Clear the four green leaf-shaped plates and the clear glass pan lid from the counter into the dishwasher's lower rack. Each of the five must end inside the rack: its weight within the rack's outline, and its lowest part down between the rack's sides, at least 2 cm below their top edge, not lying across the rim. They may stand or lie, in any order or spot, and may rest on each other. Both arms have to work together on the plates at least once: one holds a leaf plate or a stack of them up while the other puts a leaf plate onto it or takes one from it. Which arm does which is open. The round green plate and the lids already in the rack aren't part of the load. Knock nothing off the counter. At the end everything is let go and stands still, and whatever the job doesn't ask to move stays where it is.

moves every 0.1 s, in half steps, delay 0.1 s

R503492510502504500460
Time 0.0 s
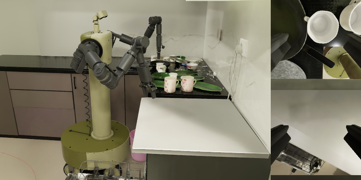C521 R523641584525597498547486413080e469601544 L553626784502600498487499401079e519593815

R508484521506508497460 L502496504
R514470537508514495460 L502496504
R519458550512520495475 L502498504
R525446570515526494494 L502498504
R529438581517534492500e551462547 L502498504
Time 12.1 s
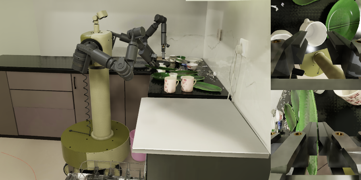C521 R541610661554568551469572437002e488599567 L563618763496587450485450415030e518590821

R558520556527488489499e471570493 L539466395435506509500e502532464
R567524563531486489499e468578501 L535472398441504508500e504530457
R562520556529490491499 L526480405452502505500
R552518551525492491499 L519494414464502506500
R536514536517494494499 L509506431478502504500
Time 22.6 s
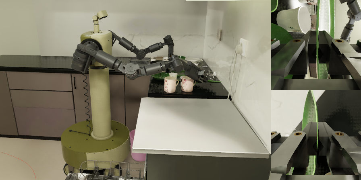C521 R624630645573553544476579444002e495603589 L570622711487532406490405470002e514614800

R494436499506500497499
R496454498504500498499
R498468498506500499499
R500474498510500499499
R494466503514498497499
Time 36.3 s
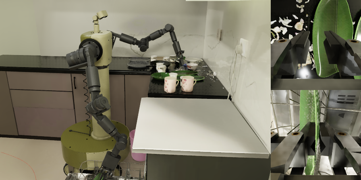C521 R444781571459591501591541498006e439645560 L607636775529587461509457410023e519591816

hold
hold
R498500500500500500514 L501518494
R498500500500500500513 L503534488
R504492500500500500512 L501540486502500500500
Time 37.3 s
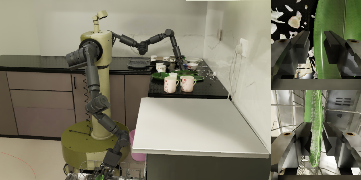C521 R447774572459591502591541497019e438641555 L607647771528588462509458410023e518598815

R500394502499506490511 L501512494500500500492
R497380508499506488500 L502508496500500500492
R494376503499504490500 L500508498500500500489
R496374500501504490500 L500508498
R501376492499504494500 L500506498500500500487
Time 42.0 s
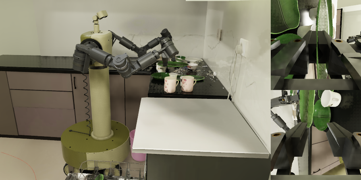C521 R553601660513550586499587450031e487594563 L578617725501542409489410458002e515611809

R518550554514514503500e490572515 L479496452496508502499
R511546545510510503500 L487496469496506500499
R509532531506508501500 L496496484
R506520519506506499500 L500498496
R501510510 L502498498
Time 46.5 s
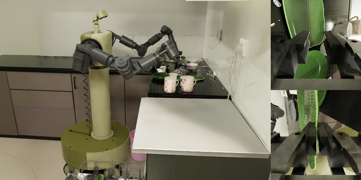C521 R533608657487559580513581443003e488594565 L594627731520571433492433427023e519602806

R406490407477460494498 L561538526537478488500
R406502405481460494498 L551532523531482491500
R409514401483460492498 L534520515519490494500
R411522399485460490498 L521512508512494497500
R413528399487462489498 L511506505506496499500
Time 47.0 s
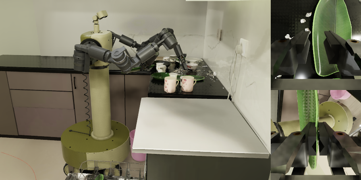C521 R507608632464573558542568440003e486584560 L607636737536584459500456410023e520597800

R413532399487462491498
R415536398487462491498 Le499508488
R415536398487462489498 Le499508488
R417548404489466489498
R424558409489468491498
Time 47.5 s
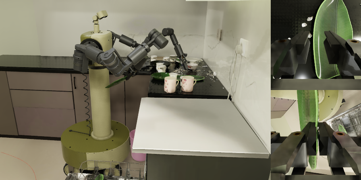C521 R484617604456583533569555454003e474586547 L608635737537584461501457410023e521596797

R429574417491470491498e421506438
R433586423493474489498e407504437
R438600428493476489498
R443612434493478491498
R447620439495480490498
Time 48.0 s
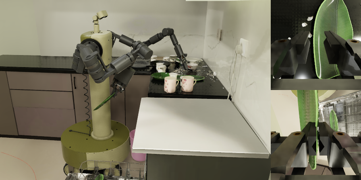C521 R466640584458590515585545473003e452589532 L608635737537584461501457410023e521596797

R450624441495482490498 Le499508490
R455626453495484492498 Le497508488
R456630460497486494498
R463634472497490494498
R466636481496492496498
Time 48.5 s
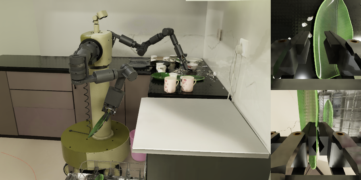C521 R454674571464593506592536487003e431591525 L608635737537584461501457410023e520597796

R474638497498494498498
R479642508e513540509
R484644516e522552514
R488642519
R486630520500498498498
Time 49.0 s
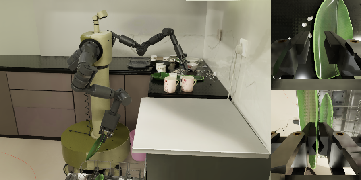C521 R448712572466594503593535489003e430600527 L608635737537584461501457410023e520597796

R486618520
R492596515
R491578513
R493554511 Le497506490
R494534505 Le497506490
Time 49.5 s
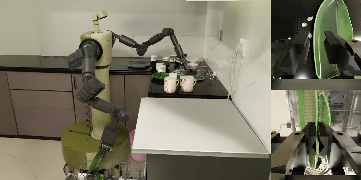C521 R446739575467594503594534490003e434616533 L608635737537584461501457410023e520597796

R498518502
R500504500
hold
hold
R499512494
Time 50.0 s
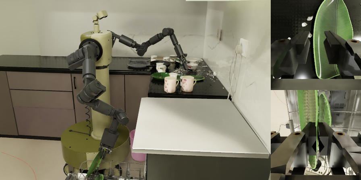C521 R446742576466594503594534490003e434619535 L608635737537584461501457410023e520598794

R499524488500500498498
R495544476500498496498
R494562466499496494498
R494572460497498494498
R492574461497498494498
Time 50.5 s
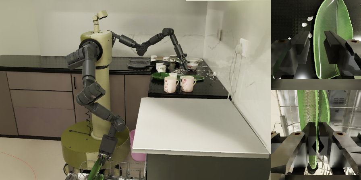C521 R445753570469595502595531492003e433622536 L608635737537584461501457410023e520598794

R492572465
R492570467500498496498
R492558477
R491548491500500498498
R489538495
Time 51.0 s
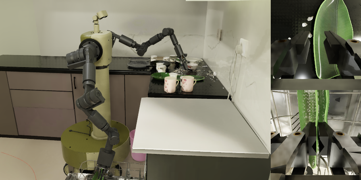C521 R443771561473596500596527494003e431630541 L608635737537584461501457410023e520598794

R490530501
R492522503
R496514502
R498506502
hold
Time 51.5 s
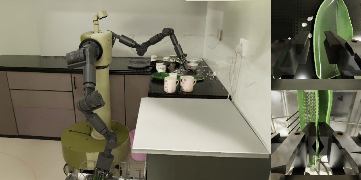C521 R441778561473596500596527493003e430634545 L608635737537584461501457410023e520598794

hold
hold
R500500498500500500514 L501518492
R500500498500500500513 L502534484
R502494502500500500511 L500540482500502500500
R504486500 L500540482
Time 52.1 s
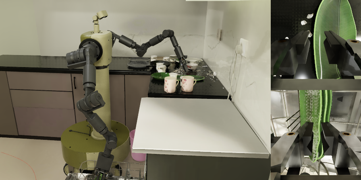C521 R441778561473596500596527493014e430634545 L608640735537584461501457410023e519600793

R508470499 L501532486
R512456501 L501522488
R513438511500500500518 L501516490
R512420519500500500518 L501514490
R511402531500502502513 L499512494502500500492
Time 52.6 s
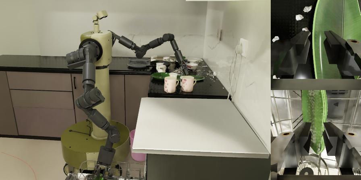C521 R444766565473596501596527492024e431627539 L608647731537584460500457410023e519603792

R512392539 L500508498500500500492
R514388535502502502500 L500508498500500500489
R513384529502502504500 L500510498
R511382509 L498508500500500500487
R511382493500500502500 L496504500500500500490
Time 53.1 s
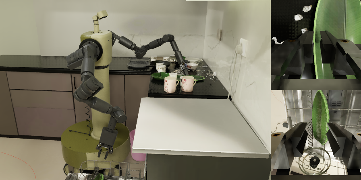C521 R446736573470595503595530491032e431612531 L609648731537584461500458409008e518604791

R510386481498502504500 L498500502500500500494
R510390477 L498502500500500500494
R508422483500500502500 L498502500500502500494
R505450489
R504476496
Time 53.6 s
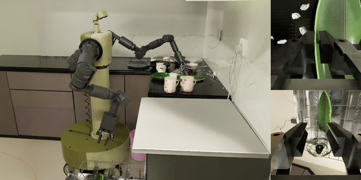C521 R448710570468595502594532490032e429598526 L608648730537584460500457410006e518605791

R502494498
hold
hold
R502484500 L504494500
R502470498 L506488501498500502494
R504442496500502502500 L510486501492498501494
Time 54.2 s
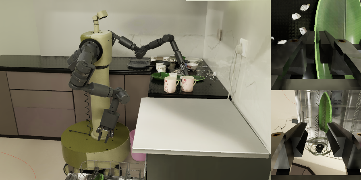C521 R448706570467595503594533491032e428595526 L609648730537584460499457410006e518604791

R505418493 L514488501490498499494
R516396496502510502500 L512490501488500499495
R524378501502518504500 L510488501486500499495
R540370516502526504500 L508482499482498502495
R549370525502534504500 L504476498480500500496
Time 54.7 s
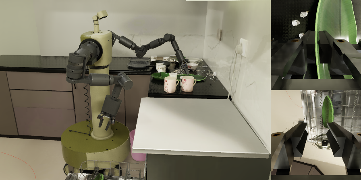C521 R452679569465593507591536481032e427587524 L611645731536580452500448415004e518604794

R562376538505544506500 L501464494474500499496
R572382551507554507500 L501458492470498501497
R577386558507556507500 L500448496474500501498
R579386560507558505500e558484514 L498436498478500500498
R581396566509554505500e556480516 L496424502486498499498
